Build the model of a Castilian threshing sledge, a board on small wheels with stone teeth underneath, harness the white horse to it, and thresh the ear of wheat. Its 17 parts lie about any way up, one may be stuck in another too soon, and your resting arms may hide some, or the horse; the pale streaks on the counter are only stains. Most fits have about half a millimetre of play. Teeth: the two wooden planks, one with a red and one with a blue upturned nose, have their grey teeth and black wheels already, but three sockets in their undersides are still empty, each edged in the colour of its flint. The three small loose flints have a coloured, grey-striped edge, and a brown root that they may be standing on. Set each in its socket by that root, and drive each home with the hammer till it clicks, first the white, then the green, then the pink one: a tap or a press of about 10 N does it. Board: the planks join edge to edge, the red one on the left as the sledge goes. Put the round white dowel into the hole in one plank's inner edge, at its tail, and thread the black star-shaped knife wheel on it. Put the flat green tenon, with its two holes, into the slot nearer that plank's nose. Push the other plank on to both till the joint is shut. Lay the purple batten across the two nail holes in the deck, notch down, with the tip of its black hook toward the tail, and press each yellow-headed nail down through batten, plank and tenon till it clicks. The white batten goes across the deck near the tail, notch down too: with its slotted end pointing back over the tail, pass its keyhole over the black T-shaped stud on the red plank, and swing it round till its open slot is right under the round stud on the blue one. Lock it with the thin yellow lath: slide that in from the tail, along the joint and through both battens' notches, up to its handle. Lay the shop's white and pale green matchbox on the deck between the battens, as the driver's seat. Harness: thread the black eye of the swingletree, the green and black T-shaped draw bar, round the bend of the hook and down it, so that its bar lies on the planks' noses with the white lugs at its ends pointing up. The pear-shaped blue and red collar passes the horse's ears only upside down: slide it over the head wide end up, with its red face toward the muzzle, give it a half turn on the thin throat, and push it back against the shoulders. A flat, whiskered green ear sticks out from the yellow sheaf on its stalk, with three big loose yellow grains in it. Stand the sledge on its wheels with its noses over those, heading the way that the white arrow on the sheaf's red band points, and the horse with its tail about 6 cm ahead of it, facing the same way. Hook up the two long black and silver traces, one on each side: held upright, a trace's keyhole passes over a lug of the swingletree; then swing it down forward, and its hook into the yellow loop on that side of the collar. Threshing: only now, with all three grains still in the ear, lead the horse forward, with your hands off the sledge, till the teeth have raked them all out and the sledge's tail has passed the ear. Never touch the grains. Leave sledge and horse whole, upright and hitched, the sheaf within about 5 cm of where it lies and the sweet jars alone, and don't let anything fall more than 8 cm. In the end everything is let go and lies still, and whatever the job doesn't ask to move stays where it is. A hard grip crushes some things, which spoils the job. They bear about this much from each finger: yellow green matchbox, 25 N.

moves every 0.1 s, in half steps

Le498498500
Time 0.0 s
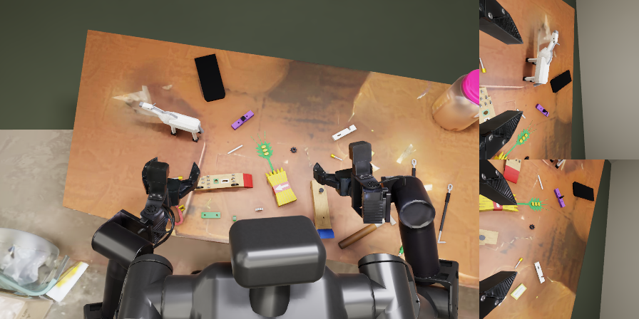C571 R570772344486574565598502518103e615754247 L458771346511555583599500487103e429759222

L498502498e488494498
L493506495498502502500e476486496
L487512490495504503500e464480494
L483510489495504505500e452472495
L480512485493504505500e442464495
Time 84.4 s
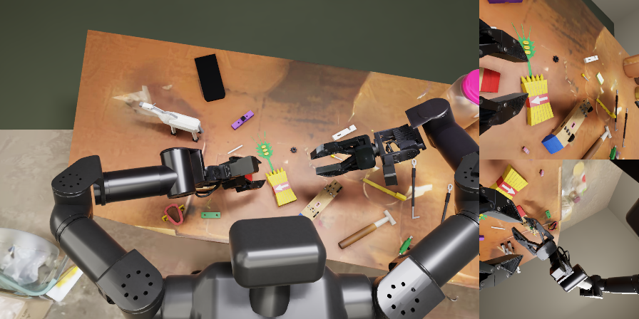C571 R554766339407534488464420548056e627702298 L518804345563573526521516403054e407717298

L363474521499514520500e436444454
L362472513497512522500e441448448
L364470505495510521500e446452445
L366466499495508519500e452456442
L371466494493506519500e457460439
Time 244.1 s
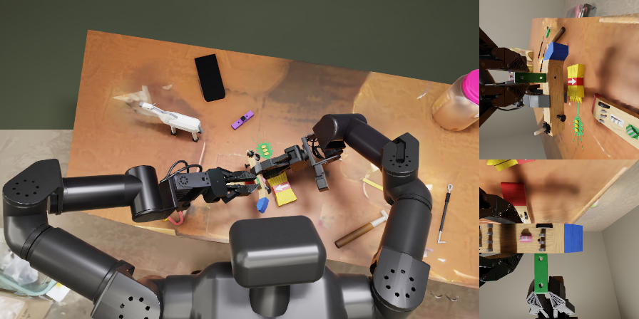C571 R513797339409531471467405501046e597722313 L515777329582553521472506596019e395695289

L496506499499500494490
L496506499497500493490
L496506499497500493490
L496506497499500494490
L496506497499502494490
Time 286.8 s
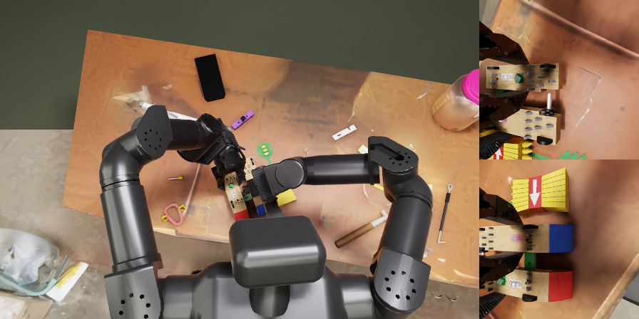C571 R517819337493597524406502466046e596720314 L496819337506596474594504534046e444693322

R489496494
R489496494 L504500501
R489496494 L504500501
R489496494 L504498503
R489496494 L504498503
R489496494 L506500501
R490496496 L506500501
R490496496 L506500503
R489496494 L499500496503492496490e486494498
R489496494 L486498486503480492490e461484492
R489496494 L481496481501478492490e453482489
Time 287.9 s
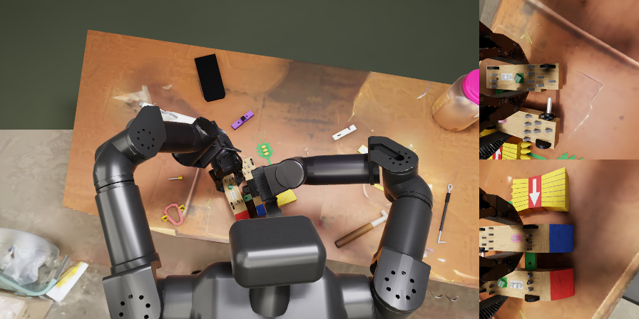C571 R516819337493597524406501466046e596720314 L495819336511597476591500542046e441692321

R488496496 L486496488501488496490e473490494
R494498499 L494498497
hold
hold
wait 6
L497498495
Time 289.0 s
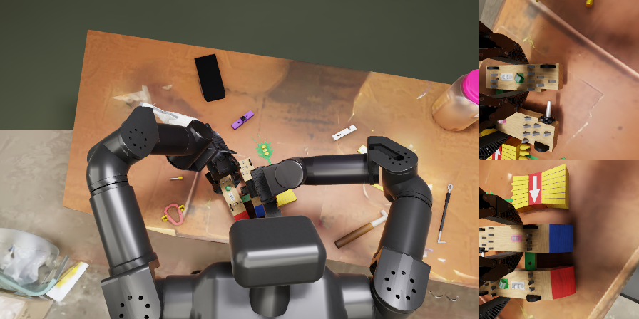C571 R515819337492597524406500466046e596720314 L494819335513596477589499545046e438691321

L493498493
L491498493
L489498492
R504502501 L489500494
R504502501 L490502498
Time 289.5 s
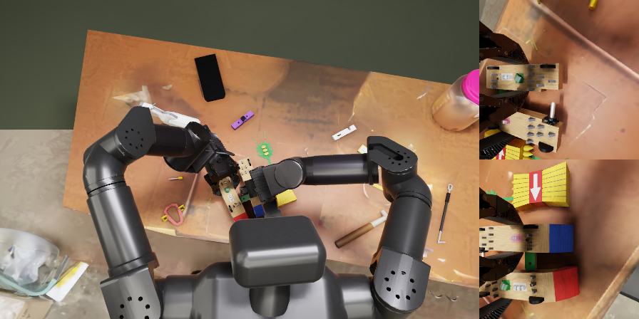C571 R514818337491597524406500465046e596720314 L493818333514596477589498545046e436690320

R504502501 L492502499
R504502501 L492502499
R504502501 L492502499
R504502501 L492502499
R504500501 L492502499
L496502499
hold
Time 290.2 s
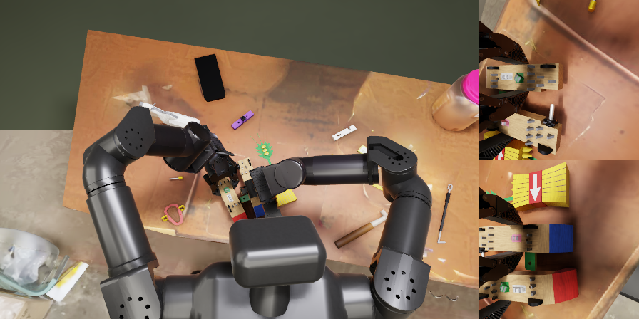C571 R515819336491597524406500466046e596720314 L492818333513596477589499545046e436690320

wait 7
L504500503
L508500503499500504490
L510500504
L514500504
L508500501
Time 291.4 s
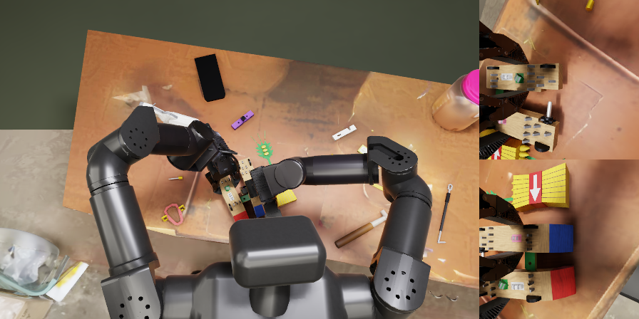C571 R515819337491597524406500466046e596720314 L493818335511597477589501545046e438690321

L508500499
L506498499
L506498499
L506498499
L508496499
L508496499
L506496499
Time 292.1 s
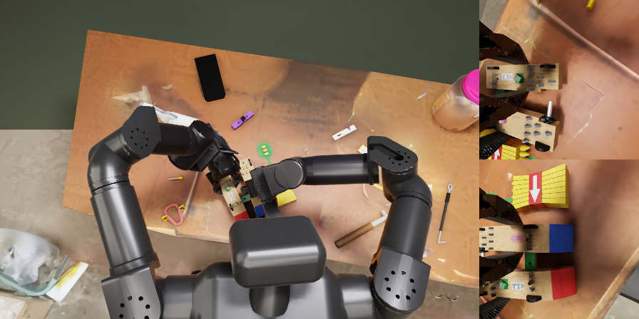C571 R515819337492597524406500466046e596720314 L494818334510597477589501545046e439690321

L506496501
L508496501
L508496501
L508498501
L506498503
L505498505
L505498505
L505498507
L505498507
L505498509
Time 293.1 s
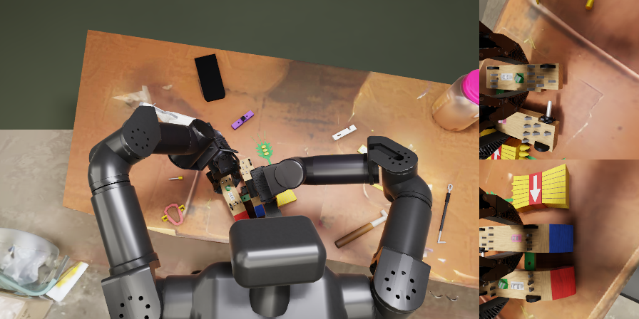C571 R515819337492597524406500466046e596720314 L494819335510597476590502544046e439691321

L505498509
L504498511
L504498511
L504498511
L504496511
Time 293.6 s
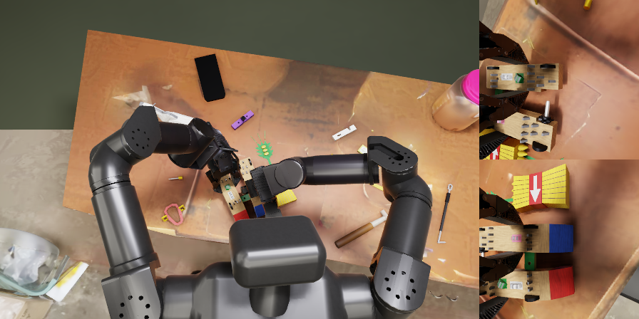C571 R515819337492597524406500466046e596720314 L493819336510596476590502544046e439691321

L504496511
L506496511
L509498509500502498490
L509498509
L511496510502504498490
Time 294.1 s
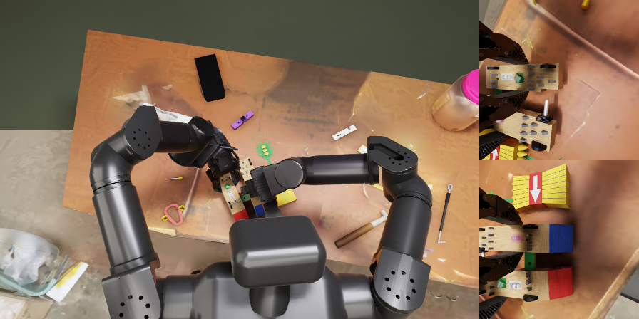C571 R515819337492597524406500466046e596720314 L493819336510596475590502543046e440692321

L511496508
L513496508503504496490
L513496508503506496490
L513496508
L515496508500504498490
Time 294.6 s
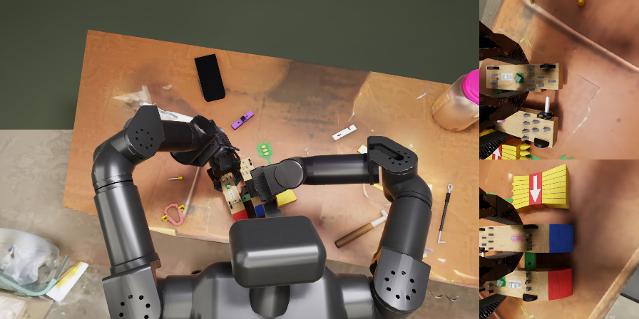C571 R515819337492597524406500466046e596720314 L494819337509596475592502539046e441692321

L515496506500506498490
L515498506503506496490
L515496506
L516496504
L516496502
L516496502
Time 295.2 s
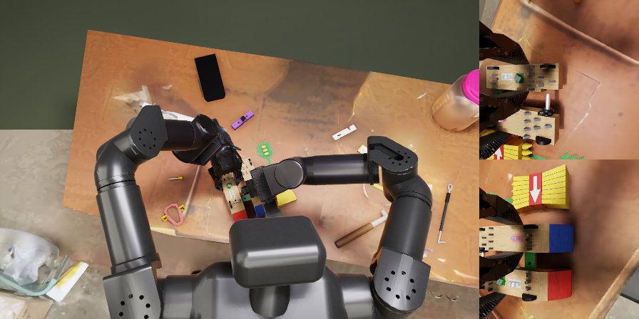C571 R515819337492597524406501466046e596720314 L495819337508597475593502536046e442692322

L518496503
L518496503499500496490
L518496501
L520496503
L520494503502500498490
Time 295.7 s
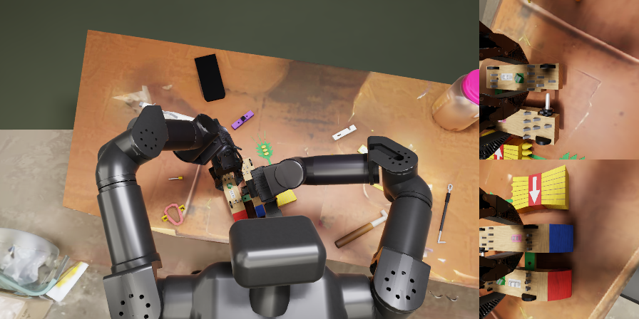C571 R516819337492597524406501466046e596720314 L495819337507596474594502535046e443693322

R496500499 L522494503
R494498499 L522492503
R494498501 L521492505
R494498501 L521492505
R494496499 L523494506501500494490
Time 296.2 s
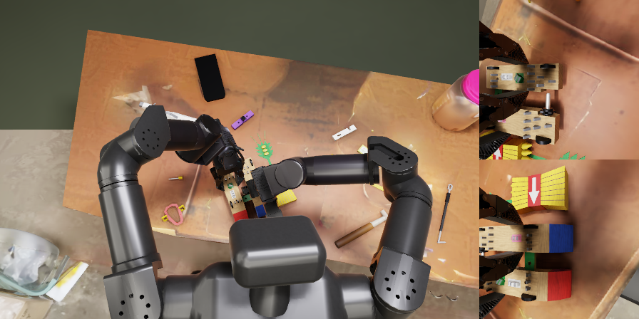C571 R516819337493597524406501466046e596720314 L496819337506597475594503535046e444693322

R492496499 L525494506499500494490
R492496499 L525494506501498494490
R490496498 L525492506503498494490
R490498498 L525490506503498494490
R490496498 L500500500500500500490
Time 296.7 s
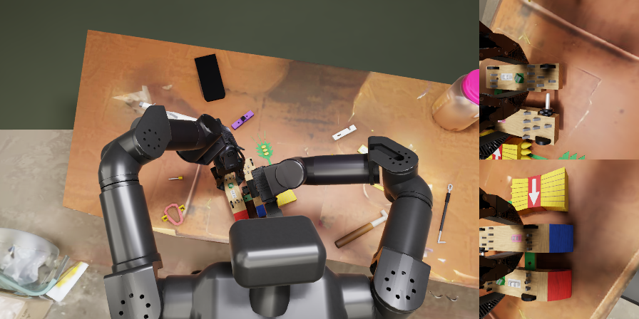C571 R517819337493597524406502466046e596720314 L496819337506597475594504535046e444693322

R490496498
R490496498
R490496498 L504498501
R492496499 L504498501
R492496499 L504498501
R492498499 L504498501
R492498499 L504498501
R492496499 L506498501
R492496499 L506498501
R492498499 L502498500
R492498499 L498496498
R492496501 L496496497
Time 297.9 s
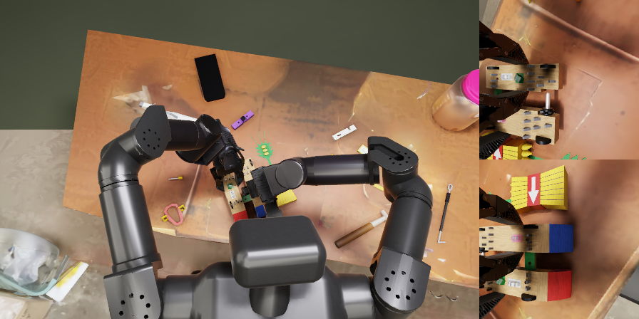C571 R516819336492597524406501466046e596720314 L495819337505596474594504535046e444693322

R494496501 L494496497
R496498501 L495496495500496498490
L495494493501490496490
L493494491501488496490
L491494491501490496490
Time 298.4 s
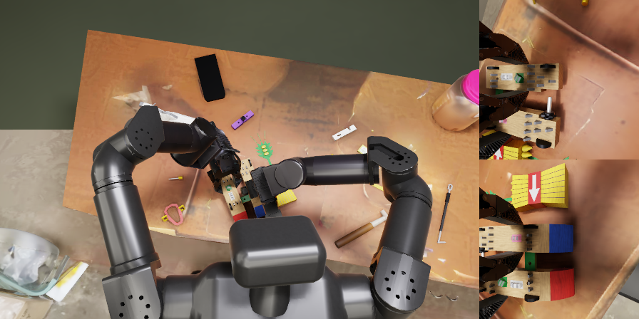C571 R515819336491597523406500465046e596720314 L494819335509596475592502540046e440691321

L493494493501490496490
L491494493503488496490
L494496497502494498490
L500498498
L502498502
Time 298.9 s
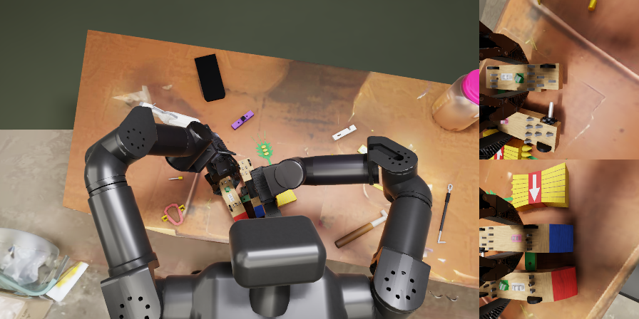C571 R515819336491597524406500465046e596720314 L493818334512596477589500545046e437690320

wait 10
L502500500
hold
L502500502
L502500502
L504502501
L504502499
L506502499
L506502501
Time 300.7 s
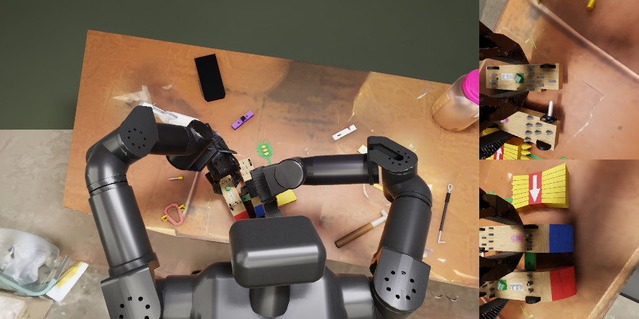C571 R515819337492597524406500466046e596720314 L494818334512597477589500545046e438690320

L506502501
L506502501
L508500501
L508500501
L506500501
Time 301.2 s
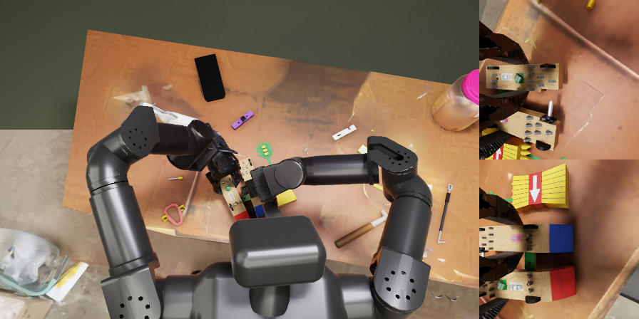C571 R515819337492597524406500466046e596720314 L494818334512597477589500545046e438690321

L506500501
L508500501
L506500501
L506500501
L506500501
L506500501
L506500501
L506500501
L506500501
L506500501
L504500501
hold
L502502500
hold
L502504500
L502504500
L502504500
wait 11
L500500502
hold
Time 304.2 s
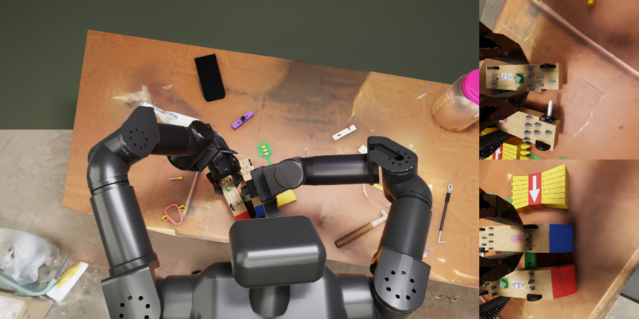C571 R515819337492597524406500466046e596720314 L494819335512597477589500545046e438691321

L497500504
L497500504
L497498506
L497498506
L499498506
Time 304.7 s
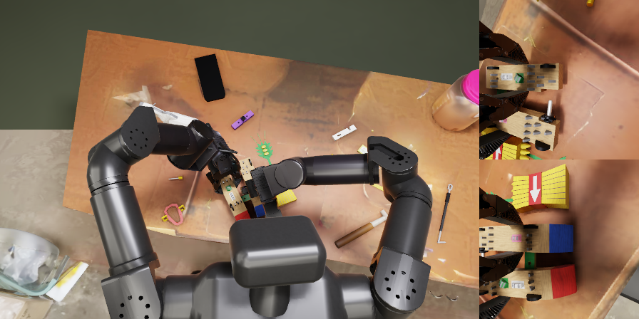C571 R515819337492597524406500466046e596720314 L494819335512596476589500545046e438691321

L499498506500502500490
L501498506
L503500505500504500490
L505498505500506500490
L505498505500506500490
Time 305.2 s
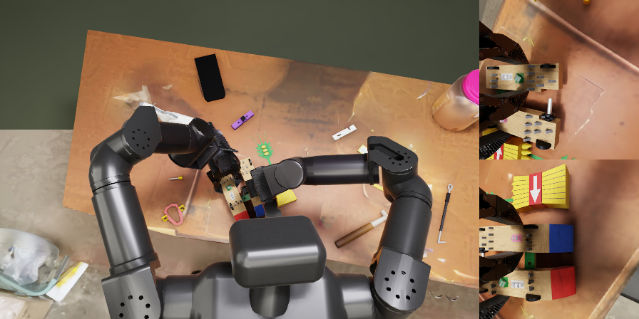C571 R515819337492597524406500466046e596720314 L494819335511596475591500541046e439692321

L505498505
L507498505502504500490
L507498505502506500490
L507498505500506500490
L507498505500504500490
